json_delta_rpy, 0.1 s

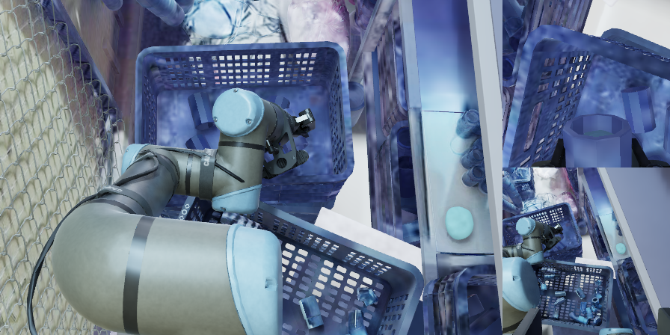R 262 -102 827, 46 -2 -89, -1 -100 2, 88. L 671 62 15, 22 -29 -93, -55 75 -37, 49. Camera 278 42 1205, 25 7 -97, 26 -97 0

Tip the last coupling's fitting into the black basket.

{"left": {"position": {"x": -18.4, "y": 0.3, "z": 18.2}, "rotation": {"roll": 0.2, "pitch": 0.0, "yaw": 4.9}, "grip": 0.10}}
